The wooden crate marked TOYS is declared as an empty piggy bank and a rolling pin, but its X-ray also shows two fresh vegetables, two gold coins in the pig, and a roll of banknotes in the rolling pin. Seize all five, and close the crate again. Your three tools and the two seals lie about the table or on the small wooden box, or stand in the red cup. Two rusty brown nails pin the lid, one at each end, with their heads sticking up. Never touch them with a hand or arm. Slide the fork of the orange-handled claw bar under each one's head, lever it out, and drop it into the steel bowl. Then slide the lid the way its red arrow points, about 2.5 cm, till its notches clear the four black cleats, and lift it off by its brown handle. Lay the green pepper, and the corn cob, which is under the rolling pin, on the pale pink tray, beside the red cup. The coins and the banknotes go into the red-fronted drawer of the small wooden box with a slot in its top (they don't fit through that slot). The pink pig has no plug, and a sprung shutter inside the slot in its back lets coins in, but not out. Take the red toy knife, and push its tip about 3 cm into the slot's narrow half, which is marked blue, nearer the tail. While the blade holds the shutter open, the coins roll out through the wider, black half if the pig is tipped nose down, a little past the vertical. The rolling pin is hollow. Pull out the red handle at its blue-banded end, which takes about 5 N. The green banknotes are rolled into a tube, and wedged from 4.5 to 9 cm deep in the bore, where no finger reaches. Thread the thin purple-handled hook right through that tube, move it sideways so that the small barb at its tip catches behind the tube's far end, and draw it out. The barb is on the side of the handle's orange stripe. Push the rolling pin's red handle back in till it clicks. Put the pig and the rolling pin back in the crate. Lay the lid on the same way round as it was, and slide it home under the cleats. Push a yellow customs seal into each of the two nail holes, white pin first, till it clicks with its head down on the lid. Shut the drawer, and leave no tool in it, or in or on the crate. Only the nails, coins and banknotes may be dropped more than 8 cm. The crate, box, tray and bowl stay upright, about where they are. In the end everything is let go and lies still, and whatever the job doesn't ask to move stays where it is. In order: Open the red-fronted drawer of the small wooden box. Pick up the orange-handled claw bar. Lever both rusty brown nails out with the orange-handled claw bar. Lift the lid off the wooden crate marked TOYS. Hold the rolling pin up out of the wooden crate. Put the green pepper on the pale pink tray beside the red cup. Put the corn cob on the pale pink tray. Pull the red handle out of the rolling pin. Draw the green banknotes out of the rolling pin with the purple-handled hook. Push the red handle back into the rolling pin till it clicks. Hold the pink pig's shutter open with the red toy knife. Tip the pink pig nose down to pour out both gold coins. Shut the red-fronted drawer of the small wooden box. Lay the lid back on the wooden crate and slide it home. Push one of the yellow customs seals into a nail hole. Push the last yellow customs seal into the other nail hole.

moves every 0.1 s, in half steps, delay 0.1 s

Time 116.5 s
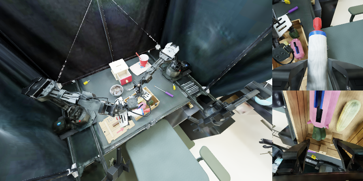C558 R525696344536593494435529571061 L499650298556582514475500597039

R520512497
R518512497
R518512497
R518512497
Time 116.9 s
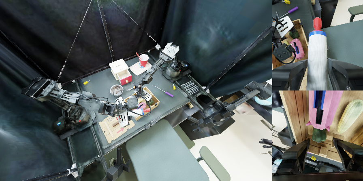C558 R526698343536593494435529570061 L499650298556582514475500597039

R518514497
R518516497
R518516497
R518518499
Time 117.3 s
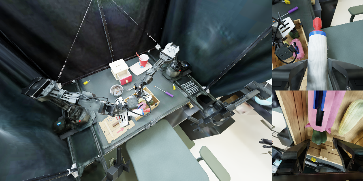C558 R527700343535593494435529570061 L499650298556582514475500597039

R520518499
R520516499
R518516499
R518518499
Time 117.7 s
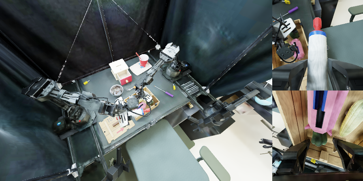C558 R528702343535594493435529570061 L499650298556582514475500597039

R520522499
R520522499
R520524499501496496500
R520522499501496496500
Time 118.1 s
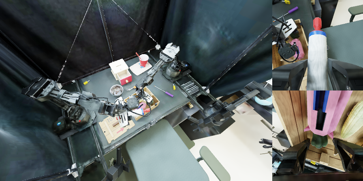C558 R528704343535594493435529570061 L499650298556582514475500597039

R518516499
R516512502
R516510502
R516510502
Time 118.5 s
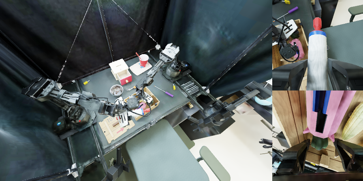C558 R529705343535593493435530570061 L499650298556582514475500597039

R514510502
R516510502
R516510502
R514508500
R516508502
R516508502
R516508502
R514508500
R514508500
R512506500
R510506501
R510506501
R510506501
R510504501
R510506501
R510504501
R510506501
R510506501
R510506501
R508506501
R510506501
R508504501502498500460
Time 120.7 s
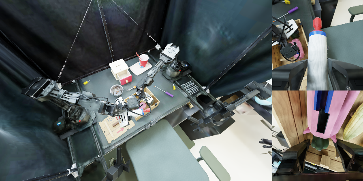C558 R530706343536593493435530570061 L499650298556582514475500597039

R508504501502498500460
R506504501502498500460
R503504504502500500460
R503504504502500500460
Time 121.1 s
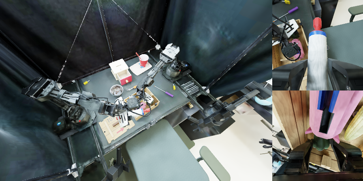C558 R530706342536593494434530569042 L499650298556582514475500597039

R503504504502500500460
R505504503
R503502504
R505504503
R505504503
R502502502
R502502502
R505504503
R505504503
R505504503
R496478503500500500490
R488452502498502502490
R484430502
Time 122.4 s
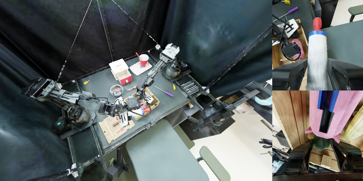C558 R531706343536593494434530569042 L499650298556582514475500597039

R482412499495504505490
R484398500497504505490
R486390500497504505490
R487394520497498505490
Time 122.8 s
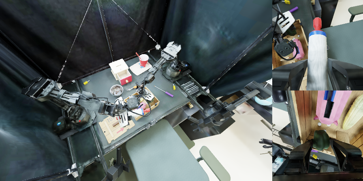C558 R530693343536593494435530570042 L499650298556582514475500597039

R485406538496494503490
R482436561496490503490
R481462577498486502490
R482478587500486502490
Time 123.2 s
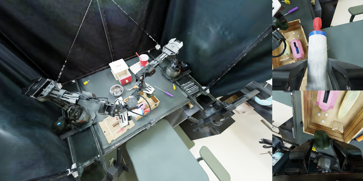C558 R528681349536593496431530565042 L499650298556582514475500597039

R491486566500490500490
R491488566500490500490
R490488574500486500490
R490488586500484500490
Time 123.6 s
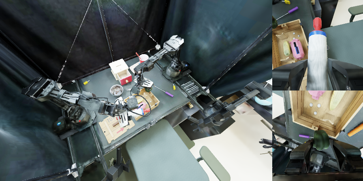C558 R526679361536593499425530559041 L499650298556582514475500597039

R491490568500490500490
R491492568500490502490
R492496574500486500490
R488494589500484500490
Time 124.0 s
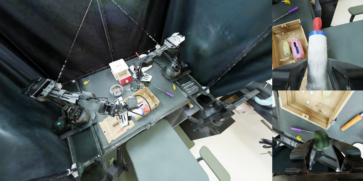C558 R525678373536593502420530551040 L499650298556582514475500597039

R490496570500490500490
R491496568500490500490
R492496574500486500490
R490496586502484500490
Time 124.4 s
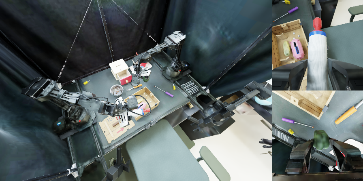C558 R523678385535593505415530543040 L499650298556582514475500597039

R492496570502490500490
R493498568502490500490
R494498574500486500490
R490500586500484500490
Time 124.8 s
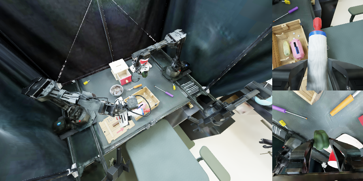C558 R521678397535593509411530535040 L499650298556582514475500597039

R491500568502490500490
R493506568502490500490
R494510574500486500490
R492514586500486500490
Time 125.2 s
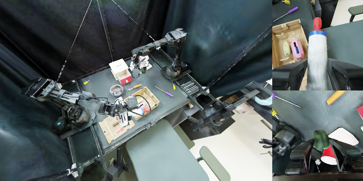C558 R519679409533593512408529526040 L499650298556582514475500597039

R495512563500492500490
R496520557502492500490
R494530561502488498490
R494540576502486498490
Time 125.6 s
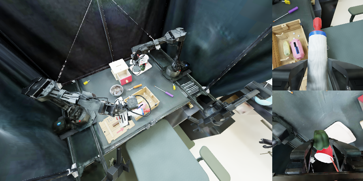C558 R517682420532594515406529519040 L499650298556582514475500597039

R496534561502492498490
R496538559500492498490
R497544563499488496490
R496552573501488496490
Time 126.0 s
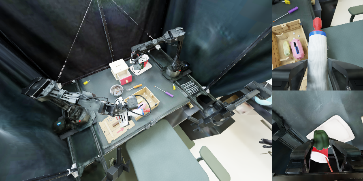C558 R515687430530594517405528511040 L499650298556582514475500597039

R500538555501492496490
R501540538502496498490
R502548530501496496490
R503540524
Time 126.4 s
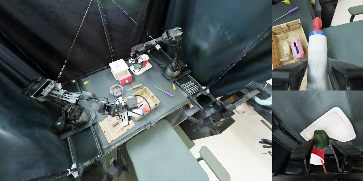C558 R514694439529594519404528506040 L499650298556582514475500597039

R506538515
R507538509
R509538507
R507526507
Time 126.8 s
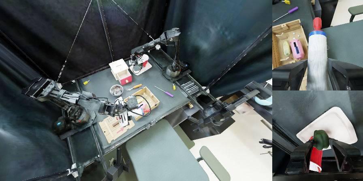C558 R513700440529594520404528505039 L499650298556582514475500597039

R509522507
R509522507
R509522507
R507524505500502498462
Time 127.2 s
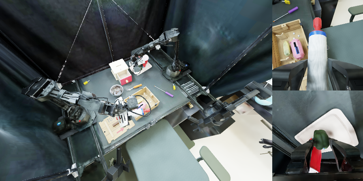C558 R513703440529594520404528504038 L499650298556582514475500597039

R507522507500502498463
R509522507500502498464
R509516507501502496464
R509510505
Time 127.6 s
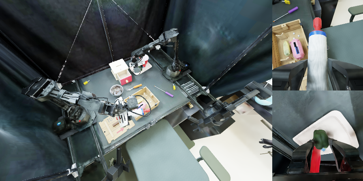C558 R513706440528594520404528504036 L499650298556582514475500597039

R507508505
R507506505
R507506507
R507504505
R509504505
R507504505
R507504505
R507504505
R507504505
R505502503
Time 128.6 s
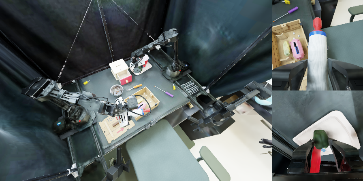C558 R513707441529594520404529504035 L499650298556582514475500597039

R505502503
hold
hold
hold
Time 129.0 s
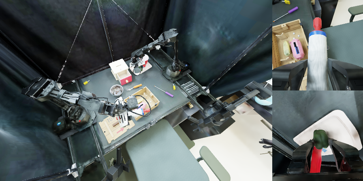C558 R514707441530593520405530505035 L499650298556582514475500597039

hold
R500500500500500500521
R500500500500500500521
R500500500500500500517
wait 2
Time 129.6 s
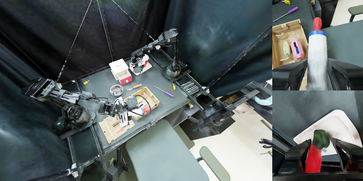C558 R514707441530593520405530505054 L499650298556582514475500597039

hold
R496466501500500502500
R492436501499500504500
R487414496499502506500
R487410492499500508500
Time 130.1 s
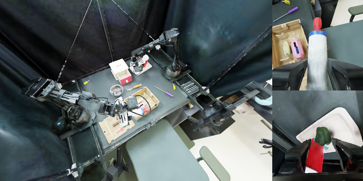C558 R515702441531593520405530506054 L499650298556582514475500597039

R491426465495506511500
R493440438492512515500
R494454426492512517500
R494462416492512517500
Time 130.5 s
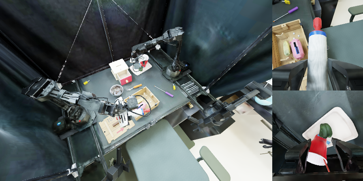C558 R515691436528595516404526512054 L499650298556582514475500597039

R496468412490514518500
R499472407490516518500
R500480431492510513500
R502484431492510513500
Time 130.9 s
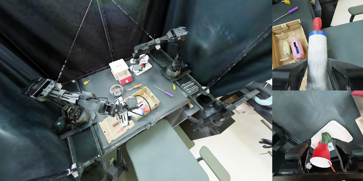C558 R515686423521597510404518521054 L499650298556582514475500597039

R501488423490516518500
R501488409491516519500
R502490427492510515500
R502492427492510513500
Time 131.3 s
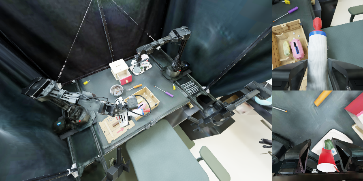C558 R515685411513599504405511531054 L499650298556582514475500597039

R501496421490516516500
R501496407488516518500
R500494427492510515500
R502494427492510515500
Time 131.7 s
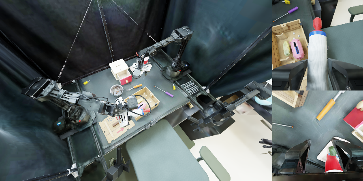C558 R516685399505600499409505540054 L499650298556582514475500597039

R501494421490516518500
R501494407489516520500
R502494425490510516500
R502494427492510515500
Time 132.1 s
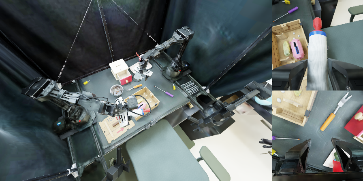C558 R516685386496600494413499550054 L499650298556582514475500597039

R499494421490516518500
R501494407491516519500
R502494425492510515500
R500496425492510513500
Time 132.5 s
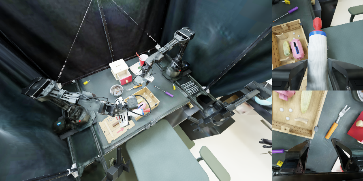C558 R516685374486599491420494560054 L499650298556582514475500597039

R497494418490514518500
R495490408491514519500
R495486420490510518500
R495498438492506513500
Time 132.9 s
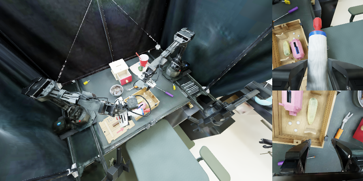C558 R517686363478597490427491568054 L499650298556582514475500597039

R493508452493504511500
R494512458493502511500
R497512464495502509500
R502510469495502507500
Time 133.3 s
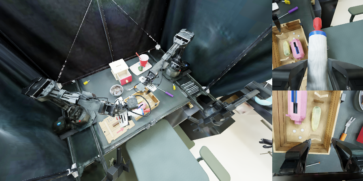C558 R516688357473596488431489572054 L499650298556582514475500597039

R504512473
R503510475
R503510477499500504500
R503510477
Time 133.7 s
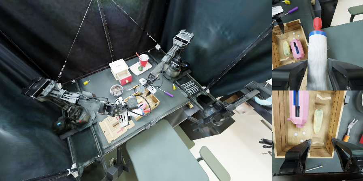C558 R516691354471595488433489573054 L499650298556582514475500597039

R505508477
R504504483
R504498485
R502496486
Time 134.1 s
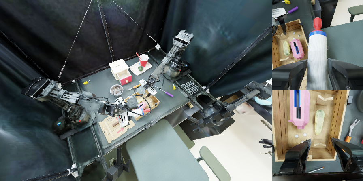C558 R516692353470595488433488574054 L499650298556582514475500597039

R502496488
R502496488
R502496488
R502496488
R502496488
R504496487
R503494490
R503496492
R499496492
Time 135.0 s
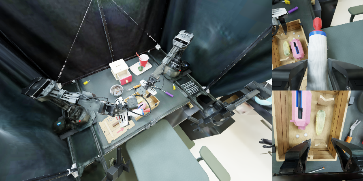C558 R517692352470595488433488573054 L499650298556582514475500597039

R501498494
R499496494
R499498494
R499498494
R499498494
R499496494
R499496494
R499496496
R499498496
R499496494
R499498496
R499496496
R499496496
R499502494493504509487
R497508494488510514487
R501510494486510516492
